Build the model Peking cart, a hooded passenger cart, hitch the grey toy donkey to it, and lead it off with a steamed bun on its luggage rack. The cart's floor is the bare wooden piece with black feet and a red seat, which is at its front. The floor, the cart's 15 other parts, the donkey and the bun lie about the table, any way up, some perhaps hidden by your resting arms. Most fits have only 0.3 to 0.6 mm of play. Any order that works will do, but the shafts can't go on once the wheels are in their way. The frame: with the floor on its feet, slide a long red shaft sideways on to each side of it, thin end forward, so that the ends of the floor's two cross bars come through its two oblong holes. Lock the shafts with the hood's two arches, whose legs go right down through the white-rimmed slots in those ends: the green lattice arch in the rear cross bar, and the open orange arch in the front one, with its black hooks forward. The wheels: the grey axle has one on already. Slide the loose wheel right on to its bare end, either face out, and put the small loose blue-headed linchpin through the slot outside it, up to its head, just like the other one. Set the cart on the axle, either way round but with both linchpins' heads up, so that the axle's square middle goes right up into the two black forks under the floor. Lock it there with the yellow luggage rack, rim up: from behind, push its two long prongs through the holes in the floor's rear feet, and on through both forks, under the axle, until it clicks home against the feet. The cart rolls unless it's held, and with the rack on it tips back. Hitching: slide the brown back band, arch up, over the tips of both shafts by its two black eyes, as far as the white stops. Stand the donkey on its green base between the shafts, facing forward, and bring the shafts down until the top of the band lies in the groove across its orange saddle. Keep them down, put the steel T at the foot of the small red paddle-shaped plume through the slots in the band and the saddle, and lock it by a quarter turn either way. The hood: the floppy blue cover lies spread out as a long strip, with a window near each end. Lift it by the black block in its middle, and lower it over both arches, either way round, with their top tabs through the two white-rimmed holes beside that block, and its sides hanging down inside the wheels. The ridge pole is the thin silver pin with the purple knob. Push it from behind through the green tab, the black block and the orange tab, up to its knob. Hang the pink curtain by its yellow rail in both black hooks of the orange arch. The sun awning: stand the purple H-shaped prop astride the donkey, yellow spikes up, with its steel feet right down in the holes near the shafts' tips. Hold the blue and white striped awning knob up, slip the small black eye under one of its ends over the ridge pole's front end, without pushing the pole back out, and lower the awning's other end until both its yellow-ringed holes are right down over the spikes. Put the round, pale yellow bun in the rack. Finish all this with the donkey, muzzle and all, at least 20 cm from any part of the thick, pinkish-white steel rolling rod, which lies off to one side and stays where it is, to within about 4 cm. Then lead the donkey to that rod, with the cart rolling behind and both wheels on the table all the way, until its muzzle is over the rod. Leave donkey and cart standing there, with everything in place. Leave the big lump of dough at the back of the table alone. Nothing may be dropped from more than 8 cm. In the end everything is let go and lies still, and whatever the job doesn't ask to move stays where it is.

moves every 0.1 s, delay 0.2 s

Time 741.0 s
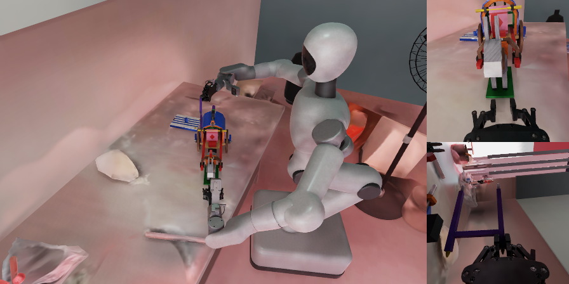C541 R491669530455493411503400506010e599668607 L505735449496524597600503503024e571676380

R505489477505493508491
R505491479505494508491
R508492473509491511491
R510490466510489513491
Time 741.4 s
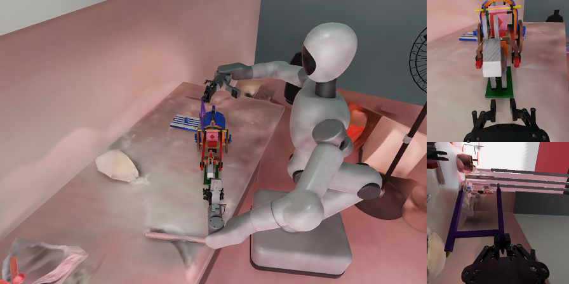C541 R494667520464498407516401496010e593669605 L505735449496524597600503503024e571676380

R509489468509490514491
R511492470509489513491
R511493471510489512491
R510494473510490513491
